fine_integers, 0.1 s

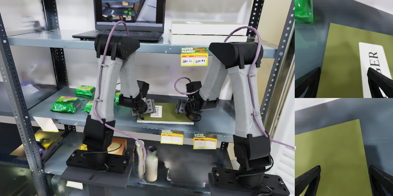R 427 -55 28, 78 21 -59, 7 -96 -26, 71. L 410 148 23, 81 -7 -58, 11 -96 26, 70. Camera -458 0 498, 90 14 -42, 16 -99 2
42729,-5491,2792,-25884,710,-12543,7081,40964,14831,2283,26187,3235,13313,6953

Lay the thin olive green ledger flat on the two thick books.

42930,-4409,2422,-25773,480,-12311,7018,40796,14139,1807,26255,3019,12831,6956
